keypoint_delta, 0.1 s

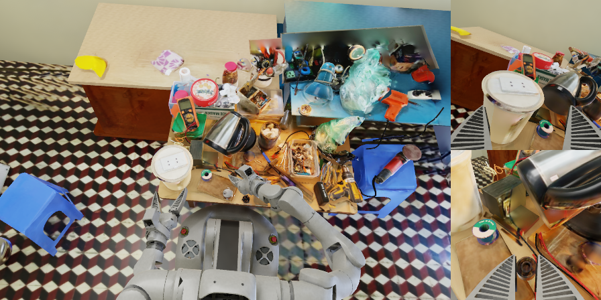R 61 1311 527, -43 71 55, 79 1 61, 30. L -202 1160 388, 10 35 93, 94 -33 3, 119. Camera 1403, 1 89 45, 100 -2 0

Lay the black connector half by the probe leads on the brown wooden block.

R476501487501498499482497490 L500500500496501500504499500
